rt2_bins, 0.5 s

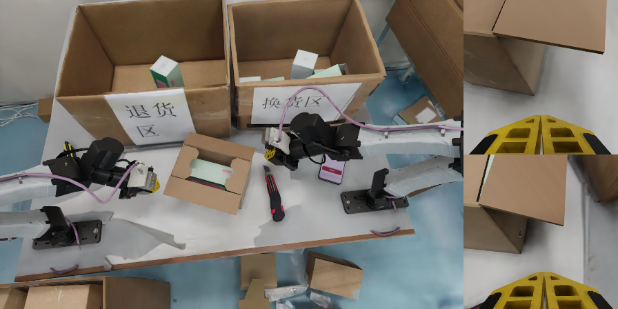R 143 -156 110, 20 71 -67, 96 -27 0, 0. L 90 187 98, -8 -73 -68, -98 17 -8, 0. Camera -205 -24 865, 44 -3 -90, -11 -99 -2

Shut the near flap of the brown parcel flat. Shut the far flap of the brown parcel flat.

0 138 147 122 128 128 128 255 119 108 122 128 127 129 255
